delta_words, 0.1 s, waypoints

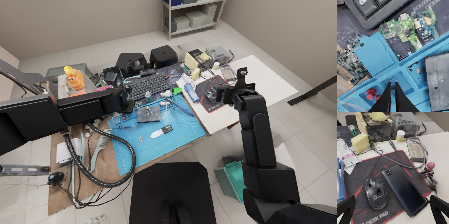R 283 407 347, 6 54 84, 99 -16 3, 99. L -215 543 297, 0 100 8, 99 1 -16, 5. Base. Camera 565, 0 87 48, 100 0 0

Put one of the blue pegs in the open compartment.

R left 1 away 1 tipaway 0 L away 2 tipaway 0 open 13 B500500500
